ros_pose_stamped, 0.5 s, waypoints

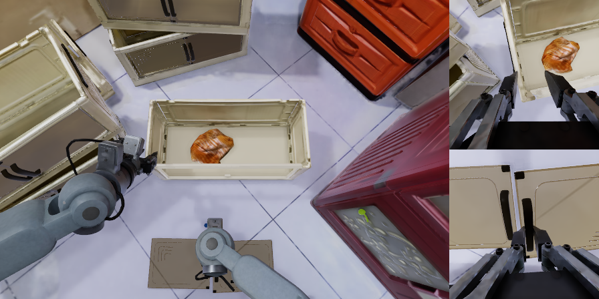R 198 -16 47, -25 -1 -97, 10 -99 -2, 13. L 505 201 271, 54 -6 -84, -11 -99 0, 39. Camera 323 -36 1016, 27 3 -96, 9 -100 0
right_pose: {position: {x: 0.1979, y: -0.0163, z: 0.0475}, orientation: {x: -0.991, y: -0.050, z: 0.127, w: 0.003}}
right_gripper: {position: 0.0126}
left_pose: {position: {x: 0.5049, y: 0.2012, z: 0.2715}, orientation: {x: 0.958, y: -0.052, z: 0.283, w: 0.014}}
left_gripper: {position: 0.0391}

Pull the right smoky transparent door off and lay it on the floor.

right_pose: {position: {x: 0.2052, y: -0.0233, z: 0.0269}, orientation: {x: -0.990, y: -0.052, z: 0.130, w: -0.009}}
right_gripper: {position: 0.0000}
left_pose: {position: {x: 0.5054, y: 0.2218, z: 0.2736}, orientation: {x: 0.957, y: 0.048, z: 0.285, w: -0.015}}
left_gripper: {position: 0.0400}
